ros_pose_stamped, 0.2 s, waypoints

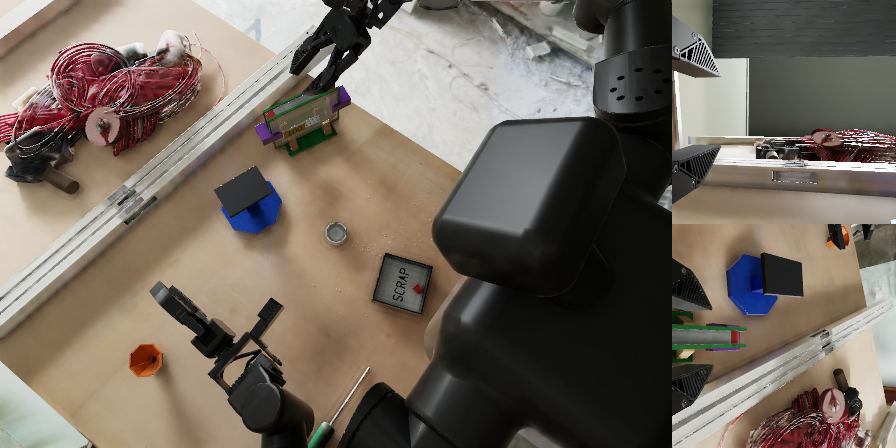R 512 -181 204, 31 69 -66, 92 -40 1, 49. L 458 308 147, 100 -4 3, 3 1 -100, 62. Camera 137 185 964, 17 -22 -96, -79 -62 0
right_pose: {position: {x: 0.5124, y: -0.1813, z: 0.2037}, orientation: {x: -0.759, y: -0.502, z: -0.349, w: 0.224}}
right_gripper: {position: 0.0494}
left_pose: {position: {x: 0.4581, y: 0.3082, z: 0.1466}, orientation: {x: -0.480, y: 0.505, z: -0.515, w: 0.499}}
left_gripper: {position: 0.0624}

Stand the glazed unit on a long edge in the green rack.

right_pose: {position: {x: 0.5112, y: -0.1851, z: 0.1998}, orientation: {x: -0.765, y: -0.496, z: -0.340, w: 0.228}}
right_gripper: {position: 0.0500}
left_pose: {position: {x: 0.4578, y: 0.3079, z: 0.1467}, orientation: {x: -0.479, y: 0.507, z: -0.516, w: 0.498}}
left_gripper: {position: 0.0635}
